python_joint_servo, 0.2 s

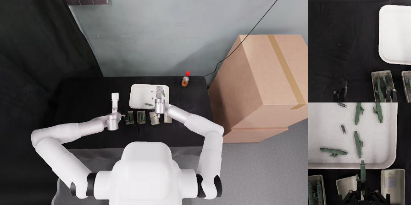R joints 65 24 -82 -83 133 26 -74, 490 -64 63, 32 -1 -95, -2 -100 0, 9. L joints -86 52 115 -114 -122 1 59, 461 206 93, 58 5 -81, 8 -100 0, 69. Camera -4 -22 1184, 45 -1 -90, 1 -100 1
right.servo_j([1.139, 0.417, -1.438, -1.447, 2.317, 0.450, -1.297])
right.gripper.move(0.009)
left.servo_j([-1.508, 0.910, 2.011, -1.984, -2.133, 0.024, 1.030])
left.gripper.move(0.069)

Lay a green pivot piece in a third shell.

right.servo_j([1.149, 0.445, -1.485, -1.546, 2.317, 0.450, -1.287])
right.gripper.move(0.002)
left.gripper.move(0.070)
